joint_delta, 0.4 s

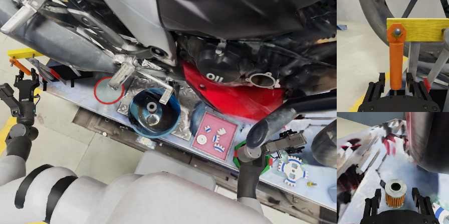R joints -1 7 -12 -77 20 -6 -62, 447 -402 51, 56 -78 -28, -80 -59 5, 58. L joints 37 43 -19 -60 -67 -41 -15, 270 739 142, 86 52 2, 52 -86 0, 39. Camera 106 39 904, 28 12 -95, 38 -92 0

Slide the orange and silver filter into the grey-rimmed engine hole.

R522495505522501515488499 L500500500500500500500501
